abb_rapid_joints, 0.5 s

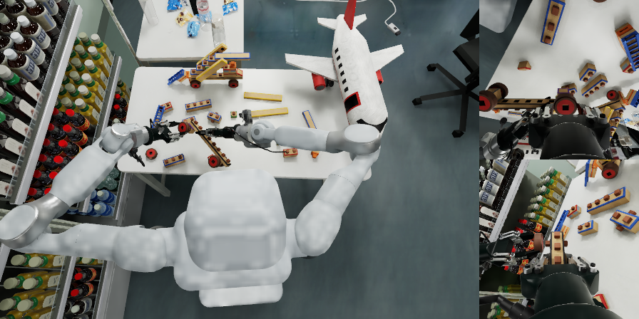R joints 20 50 -79 101 136 -10 -5, 470 124 140, 23 89 -39, 32 -45 -83, 31. L joints -46 -10 91 -112 110 -23 -24, 482 190 172, 45 -60 -66, 81 59 1, 51. Camera -27 -25 1216, 32 -1 -95, -6 -100 -1
T_ROB_R: MoveAbsJ [20.4,50.2,-79.0,101.5,136.4,-9.6,-4.8], vmax, fine, tool0;
T_ROB_R: g_MoveTo 31.3;
T_ROB_L: MoveAbsJ [-46.1,-10.3,91.0,-111.8,109.8,-22.8,-23.9], vmax, fine, tool0;
T_ROB_L: g_MoveTo 50.9;

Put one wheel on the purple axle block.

T_ROB_R: g_MoveTo 0.0;
T_ROB_L: MoveAbsJ [-42.7,-10.1,87.4,-112.2,110.1,-23.2,-23.7], vmax, fine, tool0;
T_ROB_L: g_MoveTo 9.7;
